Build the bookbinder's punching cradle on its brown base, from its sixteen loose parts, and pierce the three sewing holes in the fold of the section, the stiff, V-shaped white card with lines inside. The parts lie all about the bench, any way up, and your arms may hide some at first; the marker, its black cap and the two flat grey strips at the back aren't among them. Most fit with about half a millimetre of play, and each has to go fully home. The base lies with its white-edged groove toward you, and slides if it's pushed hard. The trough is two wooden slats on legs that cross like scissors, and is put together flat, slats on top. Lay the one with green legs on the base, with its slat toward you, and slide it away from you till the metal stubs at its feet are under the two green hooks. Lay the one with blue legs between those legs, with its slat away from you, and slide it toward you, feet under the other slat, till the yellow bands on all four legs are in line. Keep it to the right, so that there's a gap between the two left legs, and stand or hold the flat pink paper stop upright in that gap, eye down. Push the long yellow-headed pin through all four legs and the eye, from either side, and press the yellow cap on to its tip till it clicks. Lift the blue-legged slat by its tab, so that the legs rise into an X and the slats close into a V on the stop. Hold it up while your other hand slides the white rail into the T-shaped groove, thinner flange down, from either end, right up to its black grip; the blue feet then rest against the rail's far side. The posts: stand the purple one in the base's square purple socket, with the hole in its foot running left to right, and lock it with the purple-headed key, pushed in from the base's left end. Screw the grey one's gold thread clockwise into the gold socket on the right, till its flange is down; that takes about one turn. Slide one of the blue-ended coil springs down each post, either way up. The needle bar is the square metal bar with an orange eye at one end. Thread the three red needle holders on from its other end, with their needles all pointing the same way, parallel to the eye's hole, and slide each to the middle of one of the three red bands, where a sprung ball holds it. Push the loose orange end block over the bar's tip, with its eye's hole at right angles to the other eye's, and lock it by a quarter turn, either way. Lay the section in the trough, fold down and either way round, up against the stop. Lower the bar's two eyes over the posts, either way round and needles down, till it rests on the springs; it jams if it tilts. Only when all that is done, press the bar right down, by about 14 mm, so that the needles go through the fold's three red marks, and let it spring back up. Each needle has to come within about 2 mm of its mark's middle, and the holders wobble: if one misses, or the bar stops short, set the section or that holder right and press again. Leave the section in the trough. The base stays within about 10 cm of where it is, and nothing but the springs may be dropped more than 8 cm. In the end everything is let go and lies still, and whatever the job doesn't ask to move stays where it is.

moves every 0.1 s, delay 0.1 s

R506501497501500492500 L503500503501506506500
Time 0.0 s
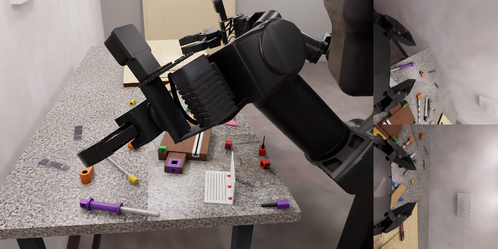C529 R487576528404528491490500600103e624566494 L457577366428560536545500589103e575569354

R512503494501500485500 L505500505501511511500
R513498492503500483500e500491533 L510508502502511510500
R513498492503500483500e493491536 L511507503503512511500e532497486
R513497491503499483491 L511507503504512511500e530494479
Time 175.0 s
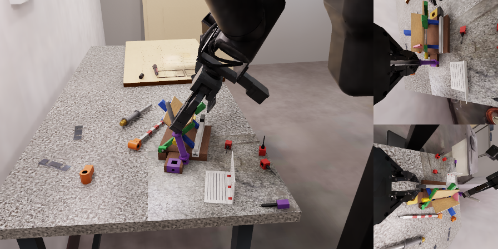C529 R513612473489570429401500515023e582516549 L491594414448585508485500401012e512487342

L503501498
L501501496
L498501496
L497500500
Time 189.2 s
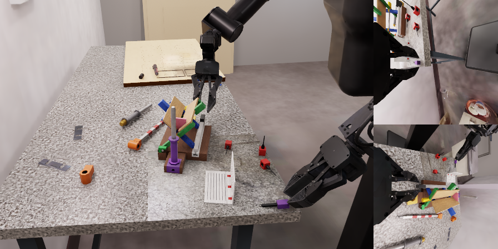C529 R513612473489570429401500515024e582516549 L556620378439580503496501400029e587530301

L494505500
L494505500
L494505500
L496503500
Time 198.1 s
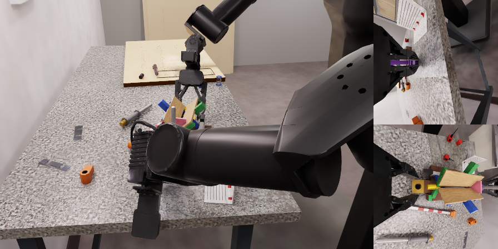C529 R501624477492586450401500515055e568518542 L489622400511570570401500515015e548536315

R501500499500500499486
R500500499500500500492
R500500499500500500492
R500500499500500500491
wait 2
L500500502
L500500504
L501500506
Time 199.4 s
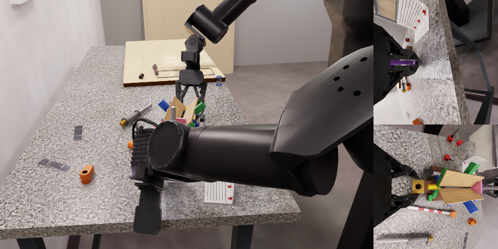C529 R501624477493586450401500515048e568518542 L490622403511570571401501515015e547537316

L501500503498500500490
L501499504496500501490
L501499504496500501490e493492498
L501500503500500500490e494494499
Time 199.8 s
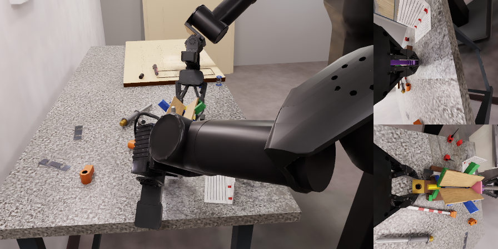C529 R501624477493586450401500515048e568518542 L490622404511572568401500515015e547537316

L501501504503501499490
L501501505505500499490
L501501507506500499490
L501500507502500500490
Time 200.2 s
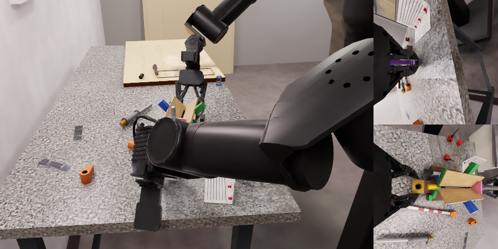C529 R501624477493586450401500515048e568518542 L490622404511570571401501515015e546536316

L501500506497500500490
L502499506495500501490
L502499506496500501490
L502499506500500501490
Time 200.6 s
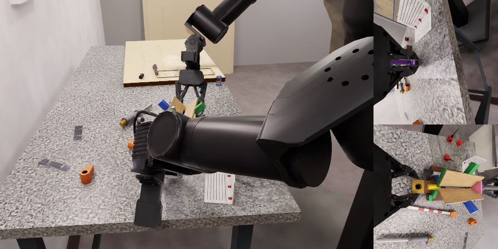C529 R501624477493586450401500515048e568518542 L490622404511573567401501515015e545536316

L501500506504500500490
L501500506504500500490
L501500506
L501499506
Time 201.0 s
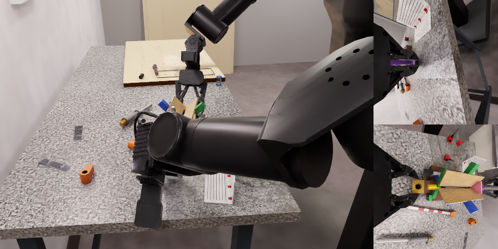C529 R501624477493586450401500515048e568518542 L490622404511572568401501515015e546536316

L501499506
L501499506
L501499506
L501499506
L501499506
L501499506
L501499506
L501499506
L501499506
L501499506
L501500503
L500500500
L500500501503500499490
L500500502504500499490
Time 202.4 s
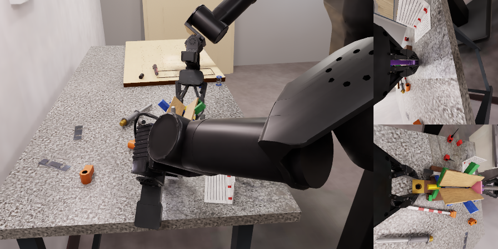C529 R501624477493586450401500515048e568518542 L490622404511571569401500515015e546536316

L500500503501500500490
L501500504498500500490
L501499504496500501490
L501499505496500501490
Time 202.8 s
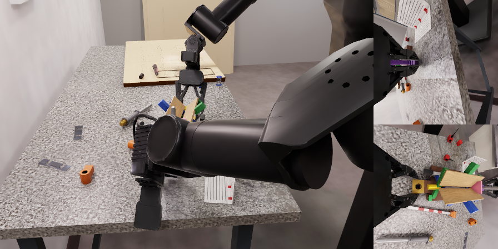C529 R501624477493586450401500515048e568518542 L490622404511572569401501515015e546536316

L501499506500500500490
L501500507505500500490
L501500507507500499490
L501500508506500499490
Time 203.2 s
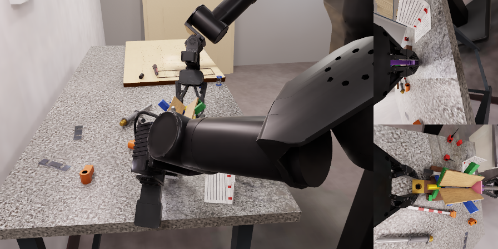C529 R501624477493586450401500515048e568518542 L490622404511572569401501515015e545536316

L501500508502500500490
L501499508498500500490
L502499508496500501490e494494500
L502498508496500502490e494493499
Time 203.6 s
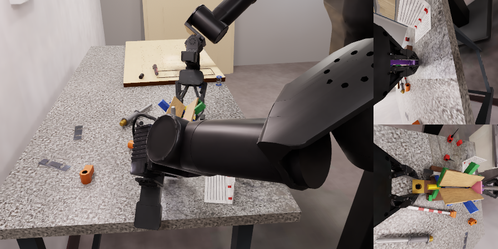C529 R501624477493586450401500515048e568518542 L490622404511572568401502515016e545536317

L501499507500500501490
L501499507504501500490
L501499507504500500490
L501499507
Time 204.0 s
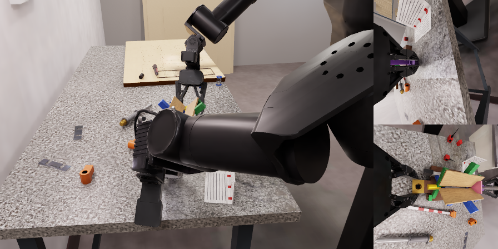C529 R501624477493586450401500515048e568518542 L490622404511573567401501515015e544534316

L501499507
L501499507
L501499507
L501499507
L501499507
L501499507
L501499507
L501499507
L501499507
L501499507
L501499507
L501499504
L500499500502500500490
hold
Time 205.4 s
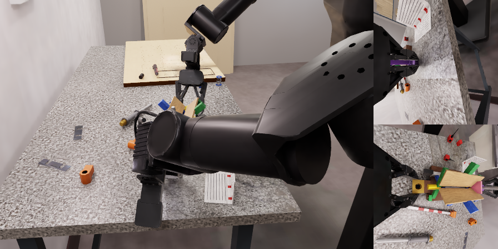C529 R501624477493586450401500515048e568518542 L490622404511572568401500515015e545534316

L500500501503500499490
L500500502503500499490
L500500503500500500490
L501499504498500500490
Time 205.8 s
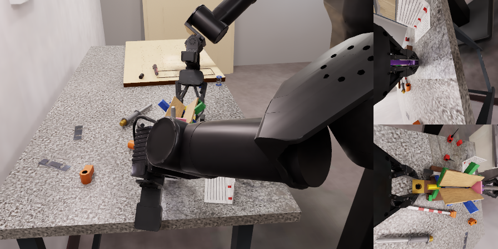C529 R501624477493586450401500515048e568518542 L490622404511571570401501515016e545535316

L501499504497500501490
L501499505496500501490
L502499506500500500490
L501499507505500500490
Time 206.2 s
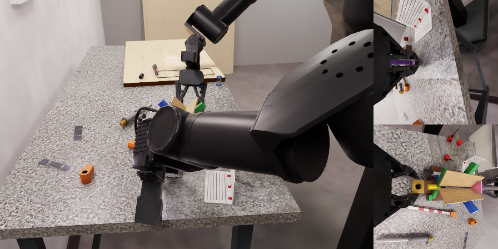C529 R501624477493586450401500515048e568518542 L490622404511574566401501515015e544534316

L501500507507500499490
L501500508506500499490
L501500508502500500490
L501499508498500500490
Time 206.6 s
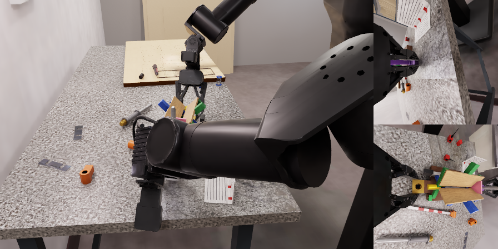C529 R501624477493586450401500515048e568518542 L490622405511570570401501515015e545535316

L502499508496500501490
L502498508496500501490
L501499508500500501490
L501499508505501500490
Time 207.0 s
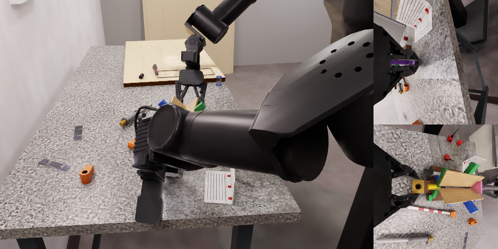C529 R501624477493586450401500515048e568518542 L490623405511575566401502514015e544534316

L501499507505501500490
L501499507
L501499507
L501499507
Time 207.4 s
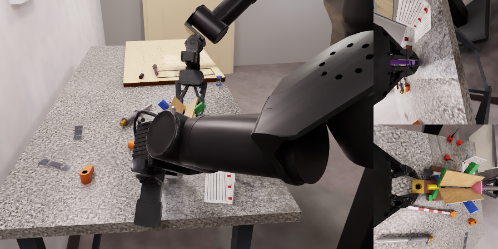C529 R501624477493586450401500515048e568518542 L490623405511573568401501515015e544535316

L501499507
L501499507
L501499507
L501499507
L501499507
L501499507
L501499507
L501499507
L501499507
L501499504
L500499500
hold
L500500501502499500490
L500500502503499499490
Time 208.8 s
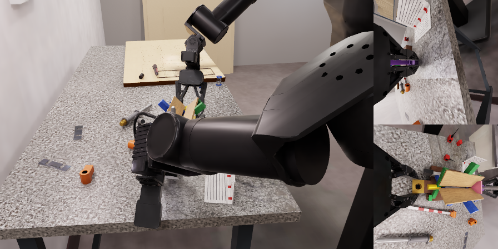C529 R501624477493586450401500515048e568518542 L490623405511572569401501515016e544535316

L500500503501500500490
L501499504498500500490
L501499505496500500490
L501498505496500501490
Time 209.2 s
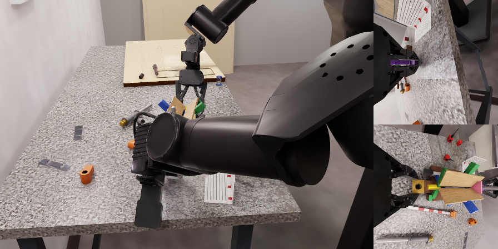C529 R501624477493586450401500515048e568518542 L490622405511573568401501515015e544535316

L501499506501500501490
L501499507505500500490
L501500507506500499490
L501500508506500499490
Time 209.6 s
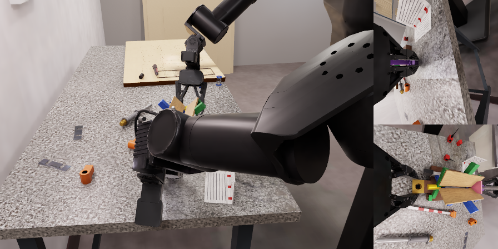C529 R501624477493586450401500515048e568518542 L490623405511573568401501515015e544534316

L501499508502500500490
L501499508498500501490
L501498508496500501490
L502498508496500501490
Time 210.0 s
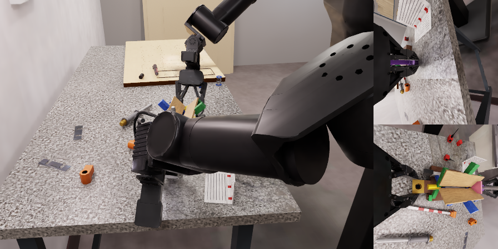C529 R501624477493586450401500515048e568518542 L490623405511573567401501515015e544535316

L501499508501500501490
L501499508505501500490
L501499507504500500490
L501499507
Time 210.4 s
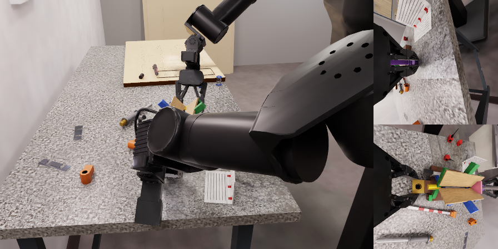C529 R501624477493586450401500515048e568518542 L490623405511574567401501515015e544534316

L501499508
L501499508
L501499508
L501498507
L501499507
L501499508
L501499508
L501499507
L501499507
L501499508
L501499508
L501499506
L501499504
L500499503
L500499502
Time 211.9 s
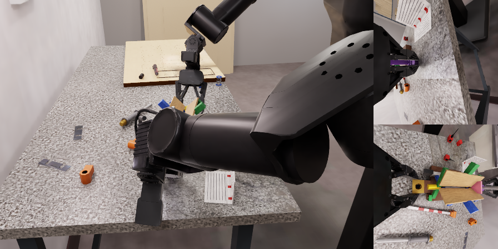C529 R501624477493586450401500515048e568518542 L490623405511573567401501515015e544534316

L500499502502500500514
L500499502501500500511
L500499502501500500509
hold
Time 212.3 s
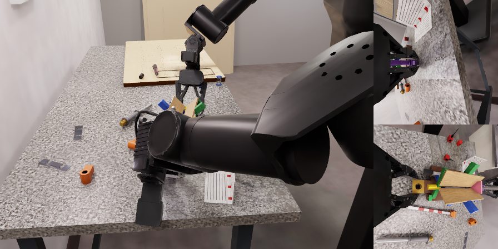C529 R501624477493586450401500515048e568518542 L490622405511572568401501515023e544535316

hold
hold
hold
R500500499500500500516 L499486494
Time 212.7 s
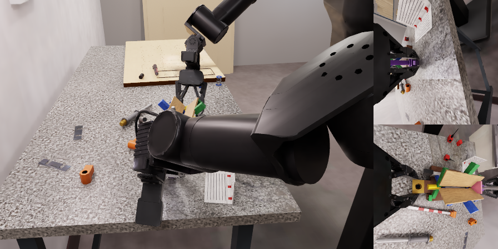C529 R501624477493586450401500515048e568518542 L490622406511572568401500515025e544534316

R500500499500500500516 L498472488
R500499499500500500513 L496479489
R501487506500500500505 L513481492
R502475513 L535478493500499499500
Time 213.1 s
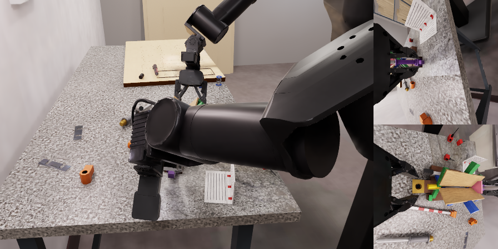C529 R501623477493586450401500515061e568518543 L490615403510572569401500515025e546529312

R487475515500503500500 L541480491500498499500
R474480510500506500500 L538487491
R471484507500507501500 L535490494
R469488506499506501500 L535490495500499500500
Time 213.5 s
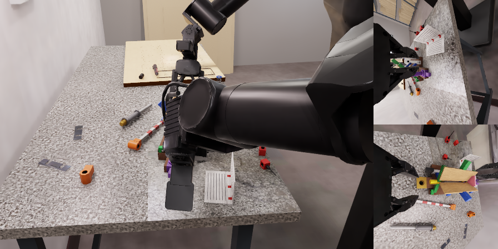C529 R497616482491587451402501520062e569515544 L504607401509571570401500513025e553520303

R466492507499506501500 L536490496
R467493505500505501500 L537492496
R467493505500505501491 L536494500500499499500
R465494504499506500491e486509487 L538496503
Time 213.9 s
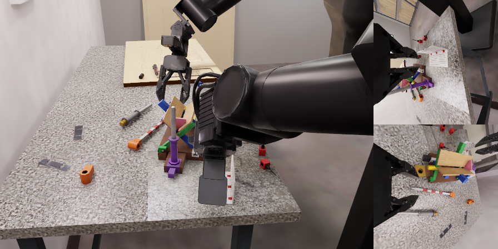C529 R484614485486586452404501528061e564515541 L517603401507571570401499511025e558511299

R468495505499506500493e487509487 L537497503500499498500
R468497503499506500488 L521499500
R469499503499506500490 L508501498
R471498502499505501493
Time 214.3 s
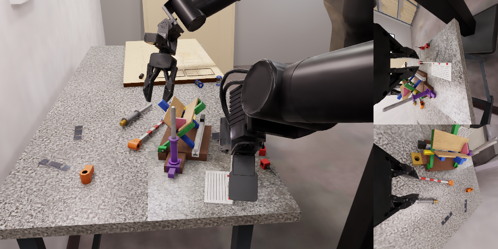C529 R471613487482586453407501536050e558518535 L527602402507570571400501509025e561506297

R483498501
R487500499500503500500
R486501499499503500500
R485501498499503500500
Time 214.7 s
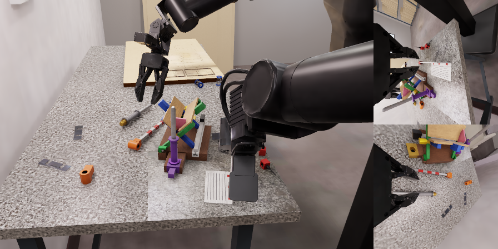C529 R463613488479586453409500541045e554519531 L528602402507570571400501509025e561506297

R489502499
R491501498499502500500
R492501499
R493501499500502500500
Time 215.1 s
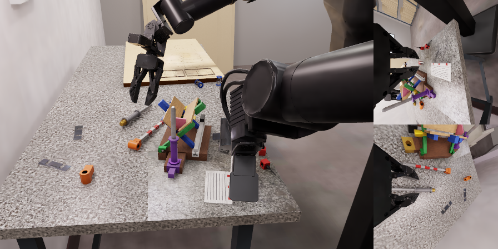C529 R459614488477586454410500544045e551521527 L528602401507570571400501509025e561506297

R493501499
R493500499499502500500
R495499499
R498499499
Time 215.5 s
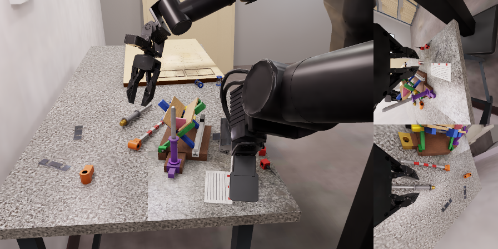C529 R456614488476586454411500546045e549521525 L528602401507570571400501509025e561506297

hold
hold
hold
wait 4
R497508495500500500485
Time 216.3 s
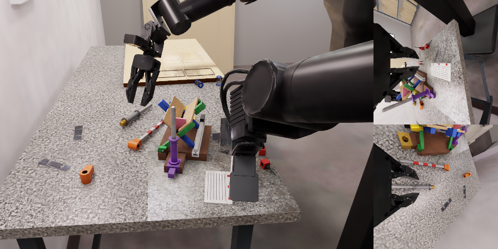C529 R456614488476586454412500547045e549522524 L528602401507570571400501509025e561506297

R495514492500500500485
R496516491500499500489
R497514495
R498511497
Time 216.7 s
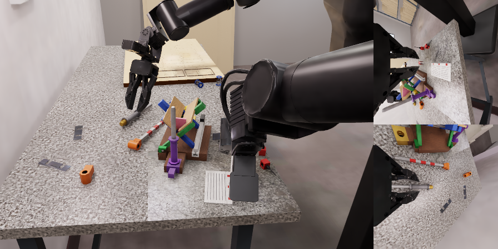C529 R454618485476585453411500546032e546524520 L528602401507570571400501509025e561506297

R499507498
R499506498
R499507498
R499508497
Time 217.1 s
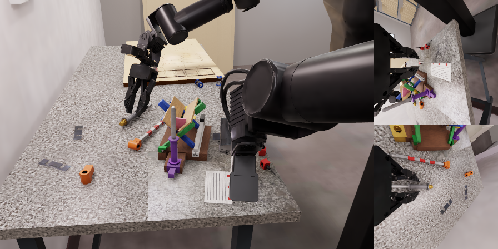C529 R453621484476585453411500546031e545526516 L528602401507570571400501509025e561506297

R499507497
R499506498
R499503499
hold
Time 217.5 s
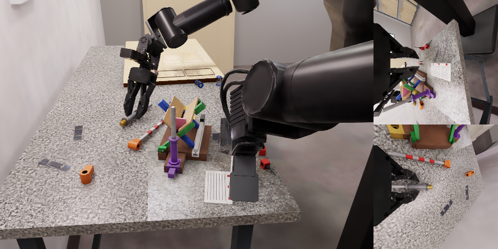C529 R453624482476585453411500546031e544527513 L528602401507570571400501509025e561506297

R500500501501500500469
R500500501501500500469
R500500501500499500479
R499500503500500500484
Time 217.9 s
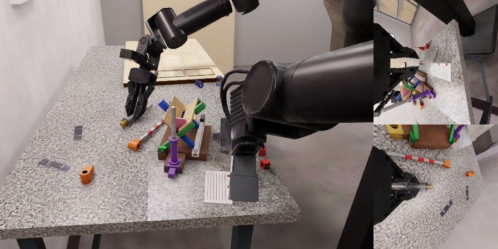C529 R453624482477585453411501546017e544528513 L528602401507570571400501509025e561506297

R499500502501500500484
R500500500501500500484
hold
hold
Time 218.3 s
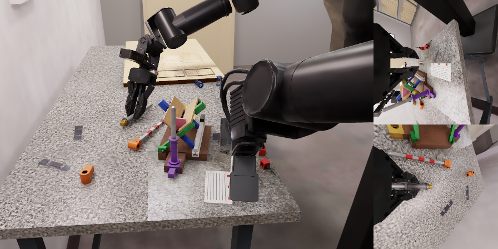C529 R453624482477585454411501546017e544528513 L528602401507570571400501509025e561506297

R500500502
R500500502
R500500502
R499500502
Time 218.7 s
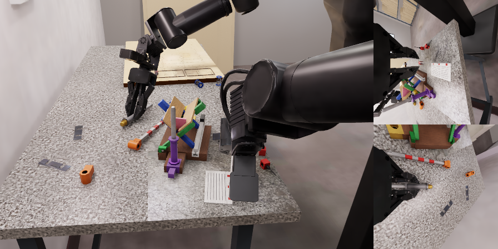C529 R453624482477585454411501546017e544528513 L528602401507570571400501509025e561506297

R499500502
R499500502
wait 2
R500489501
R500478500
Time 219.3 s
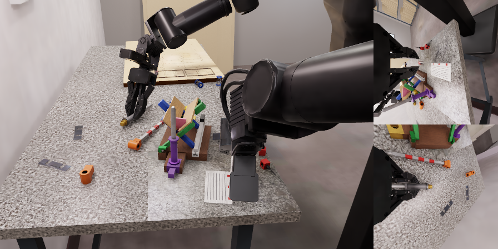C529 R453624482477586454411501546017e544527514 L528602401507570571400501509025e561506297

R494478513507499503490
R490485525514497506490
R491490530517496507490
R492491530517496507490
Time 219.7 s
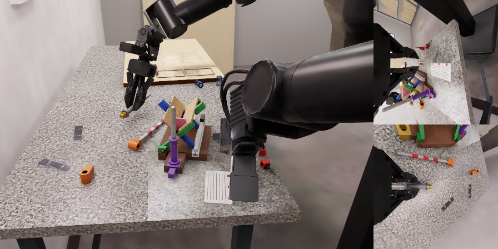C529 R451618489474590466410490543017e545521520 L528602401507570571400501509025e561506297

R492491530517496507490
R491491530517496507490
R491492529516495507490
R491492528516495507490e504497506
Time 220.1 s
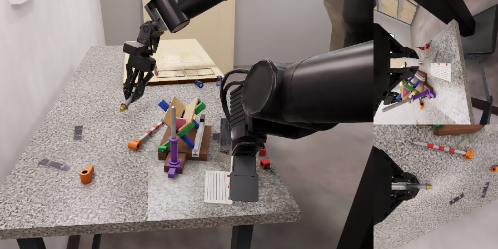C529 R448615502466593487410471533017e546517523 L528602401507570571400501509025e561506297

R491493528516495508490e504499506
R491494523515495508490
R493496523516494507490
R490493522515493508490
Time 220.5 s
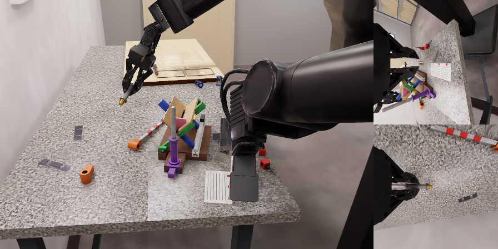C529 R444613514456589507412455517017e547516526 L528602401507570571400501509025e561506297

R490493521515493508490
R490492521515493508490
R490488517515492508490
R491483516515492508490
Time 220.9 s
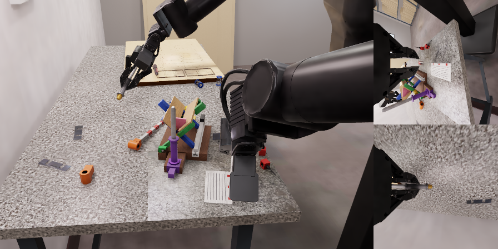C529 R440610522444580520418443497017e548515527 L528602401507570571400501509025e561506297

R490484513514491508490
R490486511514491508490
R492485510514491508490e505502505
R492482507514490508490e506501507
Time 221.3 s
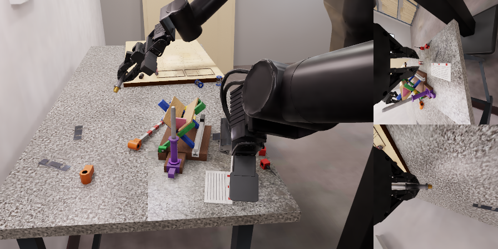C529 R435603528432567528427437473017e549514528 L528602401507570571400501509025e561506297

R493483505513490508490
R494483502513489508490
R493480499512489508490
R494480498512489507490
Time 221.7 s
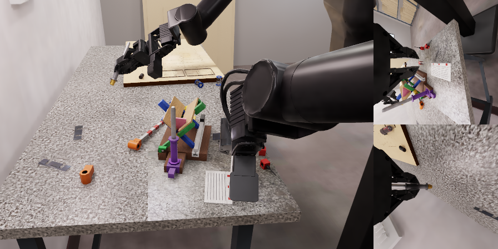C529 R432596529420553528441437450017e550513530 L528602401507570571400501509025e561506297

R495480495512488507490
R496481494512487507490
R497482491512487507490
R498483490512487507490
